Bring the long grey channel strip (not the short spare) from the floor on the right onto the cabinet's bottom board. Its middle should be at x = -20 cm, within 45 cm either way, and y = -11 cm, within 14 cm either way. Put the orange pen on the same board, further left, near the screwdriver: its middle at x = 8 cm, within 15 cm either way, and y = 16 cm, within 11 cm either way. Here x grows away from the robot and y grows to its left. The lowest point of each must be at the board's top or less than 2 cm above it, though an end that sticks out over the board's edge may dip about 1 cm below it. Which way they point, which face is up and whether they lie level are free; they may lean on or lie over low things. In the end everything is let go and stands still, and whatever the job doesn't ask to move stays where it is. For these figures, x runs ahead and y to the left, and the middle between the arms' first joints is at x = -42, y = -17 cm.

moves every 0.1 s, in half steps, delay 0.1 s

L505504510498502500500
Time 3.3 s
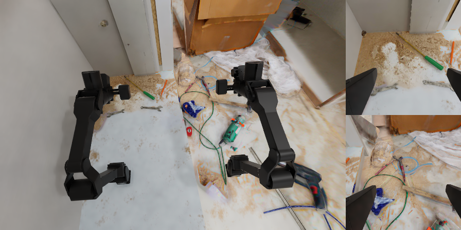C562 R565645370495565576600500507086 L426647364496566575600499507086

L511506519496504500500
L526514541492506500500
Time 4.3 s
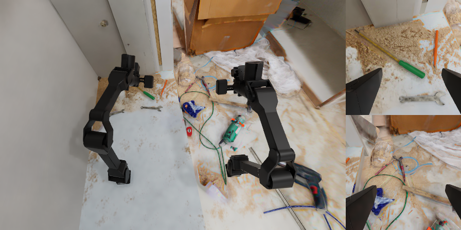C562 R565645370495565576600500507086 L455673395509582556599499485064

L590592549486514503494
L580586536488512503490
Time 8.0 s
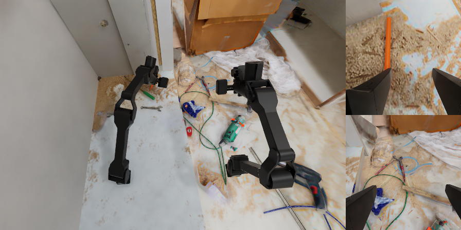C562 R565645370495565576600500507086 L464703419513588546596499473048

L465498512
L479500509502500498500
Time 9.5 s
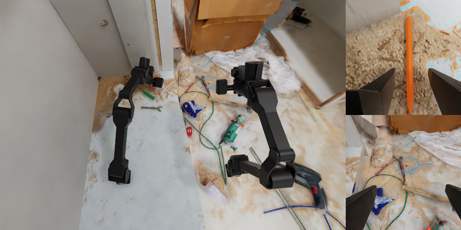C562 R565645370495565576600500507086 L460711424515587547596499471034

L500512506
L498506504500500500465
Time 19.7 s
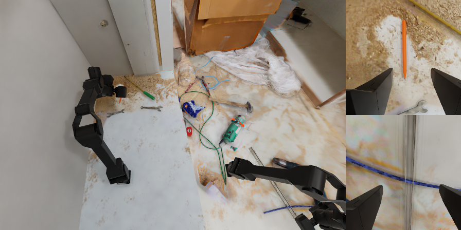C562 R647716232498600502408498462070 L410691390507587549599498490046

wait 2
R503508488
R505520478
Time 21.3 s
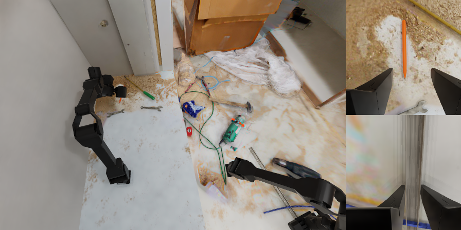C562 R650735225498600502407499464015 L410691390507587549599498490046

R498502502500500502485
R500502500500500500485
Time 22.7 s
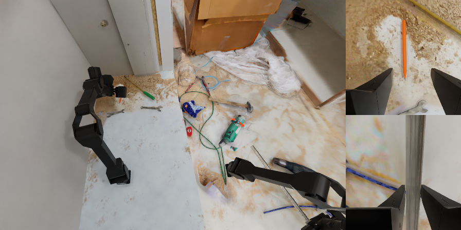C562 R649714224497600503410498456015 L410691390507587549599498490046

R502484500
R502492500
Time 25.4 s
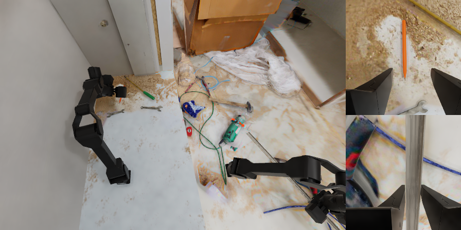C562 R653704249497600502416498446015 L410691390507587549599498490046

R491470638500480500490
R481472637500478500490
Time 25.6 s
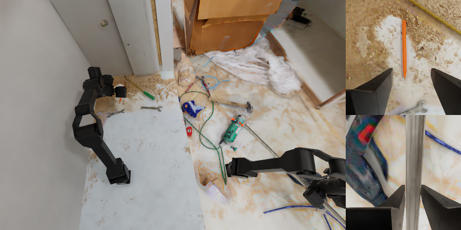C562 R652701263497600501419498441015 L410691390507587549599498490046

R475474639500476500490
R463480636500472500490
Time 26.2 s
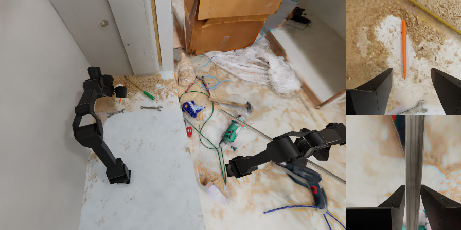C562 R639695307497600499444498417015 L410691390507587549599498490046

R420498618500458498490
R408500607500456500490
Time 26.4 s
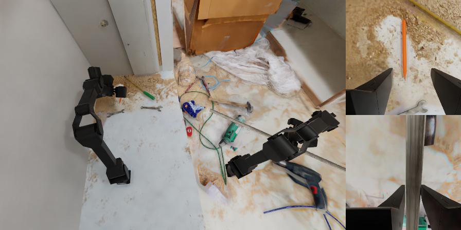C562 R633694316497600499453498412015 L410691390507587549599498490046

R402500603500454500490
R391500592500450500490
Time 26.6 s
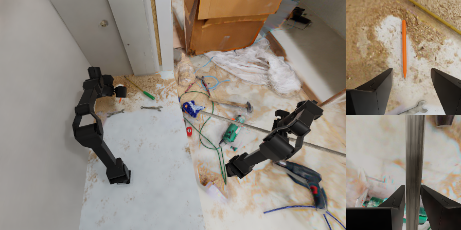C562 R623694326497600498468498405015 L410691390507587549599498490046

R385500584500448500490
R378502574500446500490
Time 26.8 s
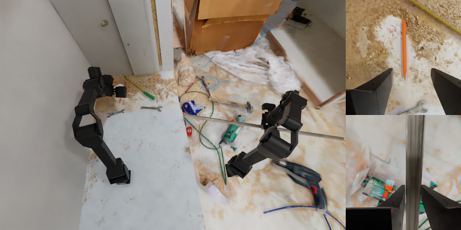C562 R609694337498600498490498401015 L410691390507587549599498490046

R374500567500444500490
R369500553500444500490
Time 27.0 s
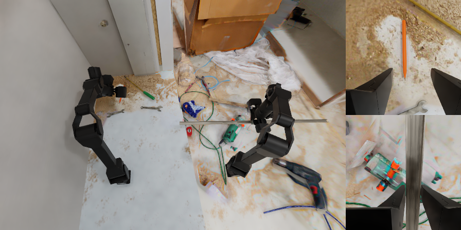C562 R600694343498600497504498400015 L410691390507587549599498490046

R366498543500444500490
R362498531500442500490
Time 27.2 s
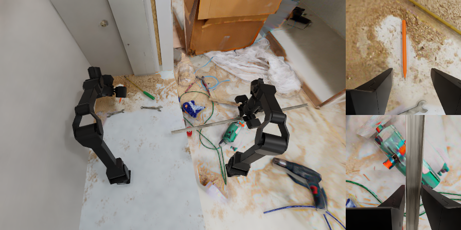C562 R587694347499600497524497403015 L410691390507587549599498490046

R361500523500442500490
R361502507500440500490
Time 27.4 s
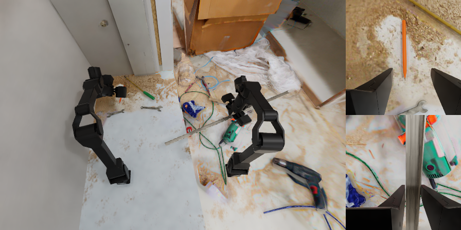C562 R572694350499600497543497410015 L410691390507587549599498490046

R360500498502440500490
R360498489502442500490
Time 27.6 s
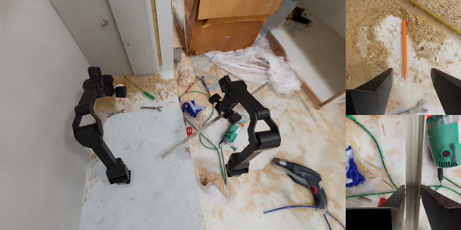C562 R558695350500600497561497420015 L410691390507587549599498490046

R361500479500442500490
R362500467500440500490
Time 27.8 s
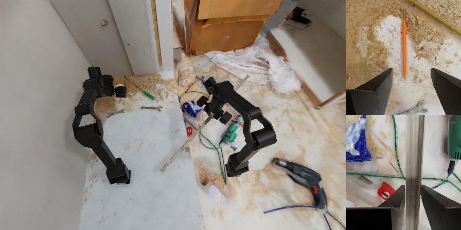C562 R544695349500600497575498434015 L410691390507587549599498490046

R366500459500440500490
R371504449500442500490
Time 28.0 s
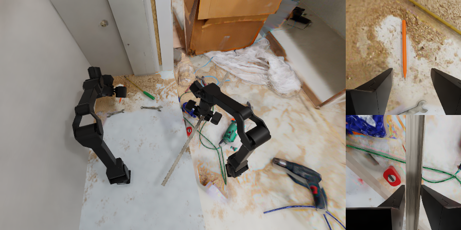C562 R531695345501600497587498452015 L410691390507587549599498490046

R373508441500446500490
R389516440500450500490
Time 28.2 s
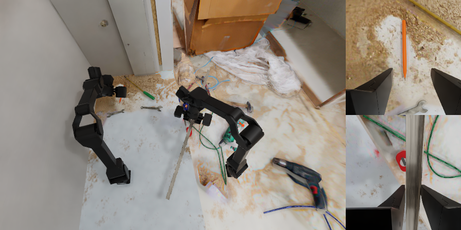C562 R515696338502600497597497474015 L410691390507587549599498490046

R399522441500454500490
R419532446500462500490
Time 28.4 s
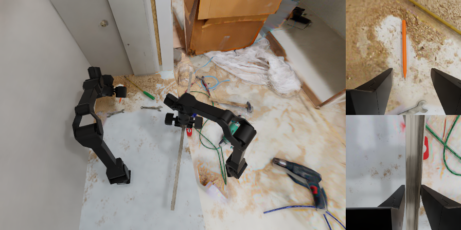C562 R505698332502600497600497491015 L410691390507587549599498490046

R430536452500470500490
R450544461500478500490
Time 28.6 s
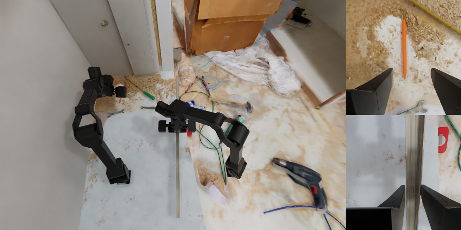C562 R499701328503600498600497500015 L410691390507587549599498490046

R462546470500482500490
R481544483500490500490
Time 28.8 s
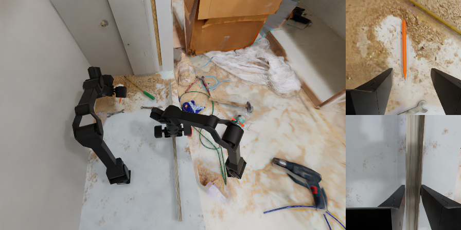C562 R494706323503600498600497508015 L410691390507587549599498490046

R492540496
R500530500
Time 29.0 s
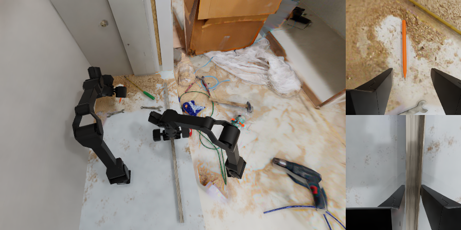C562 R493710323503600498599498510015 L410691390507587549599498490046

R500518500
R500508500
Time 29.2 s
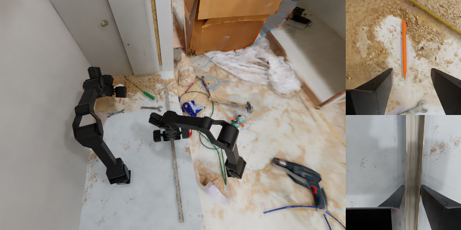C562 R493712323503600498599497510015 L410691390507587549599498490046

hold
hold
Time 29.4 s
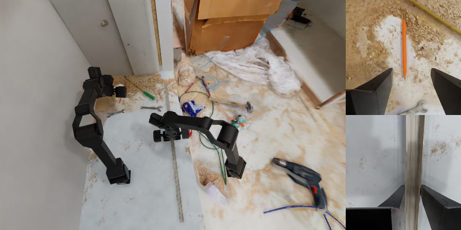C562 R493713323503600498599498510015 L410691390507587549599498490046

hold
R500500500500500500514
R500500500500500500513
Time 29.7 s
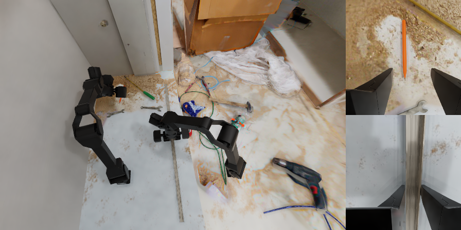C562 R493713323503600498599498510016 L410691390507587549599498490046

R500500500500500500512
hold
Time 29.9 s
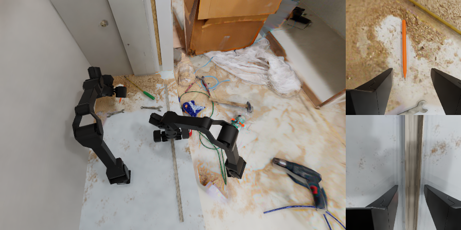C562 R493713323503600498599497510029 L410691390507587549599498490046

hold
hold
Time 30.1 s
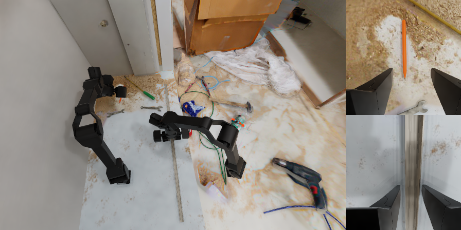C562 R493713323503600498599497510026 L410691390507587549599498490046

hold
R500492500500500500513
R500484500500500500513
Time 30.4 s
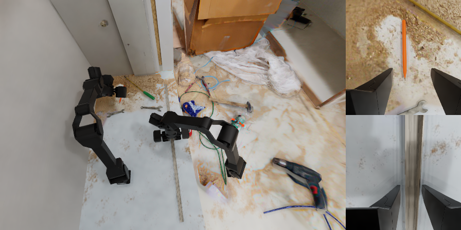C562 R493712323503600498599498510034 L410691390507587549599498490046

R504464500500500500520
R506446500500500500513
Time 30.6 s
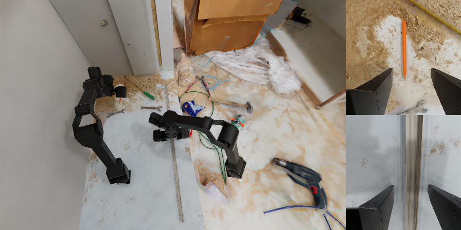C562 R493710323502600498599498510044 L410691390507587549599498490046

R518428503500500500513
R530420504
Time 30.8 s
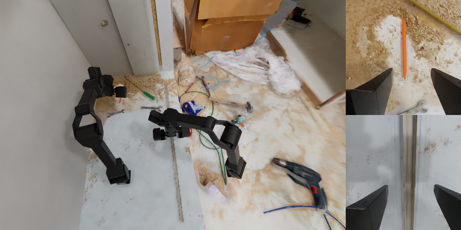C562 R494704323503600498600498510056 L410691390507587549599498490046

R538432504
R538446500
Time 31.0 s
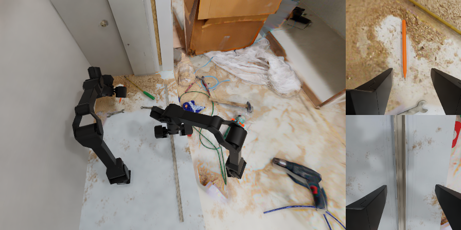C562 R498697323503600498600497510060 L410691390507587549599498490046

R530466500
R520478501
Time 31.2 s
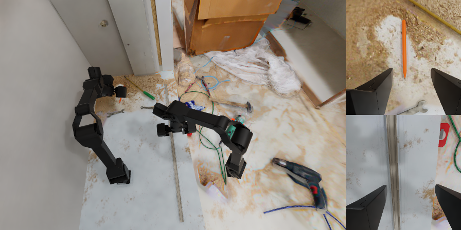C562 R501692323503600498600497510060 L410691390507587549599498490046

R508492500
hold
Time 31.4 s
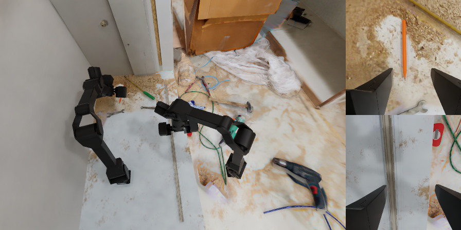C562 R503690323503600498599497510060 L410691390507587549599498490046

hold
hold
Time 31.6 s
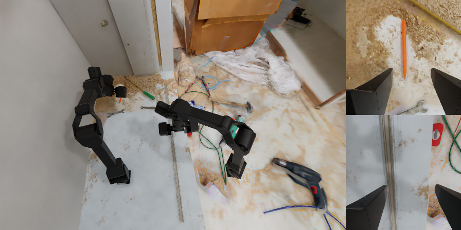C562 R503690323503600498599497510060 L410691390507587549599498490046

hold
hold
